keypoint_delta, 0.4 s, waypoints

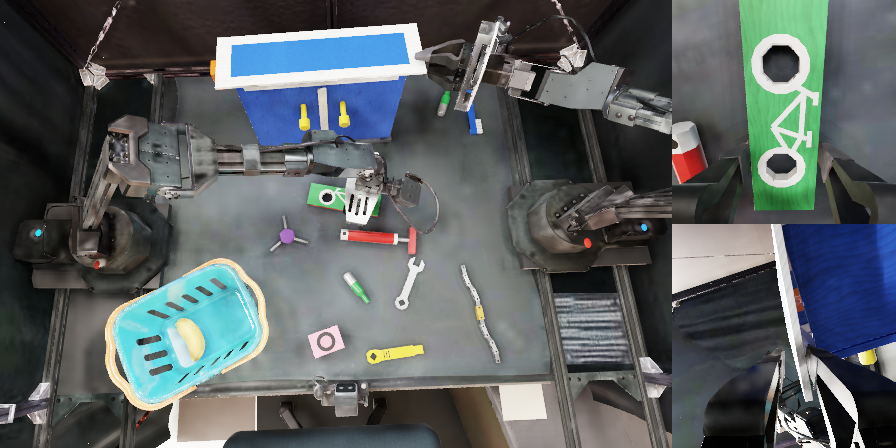R 143 557 437, -94 11 33, 2 97 -26, 13. L 42 795 260, 3 100 0, 19 0 98, 50. Camera 814, -1 97 25, 100 1 0

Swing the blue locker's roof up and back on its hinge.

R499455520501531501504531477 L498509503490501488495499507
